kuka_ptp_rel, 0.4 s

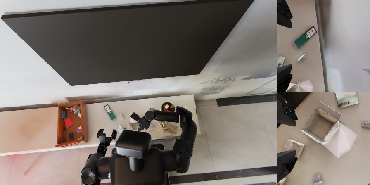R joints -58 -33 91 -104 -115 55 -62, 282 -66 127, 10 3 -99, 70 -71 5, 57. L joints 58 13 6 -144 10 25 -2, 270 233 230, 81 -12 -57, -16 -99 -2, 82. Camera 50 -22 1456, 40 -3 -92, -10 -100 -1

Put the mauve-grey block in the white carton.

R: PTP_REL {A1 -3.93, A2 -0.12, A3 4.02, A4 -0.61, A5 19.37, A6 9.89, A7 21.97}
R: GRIP(63.2)
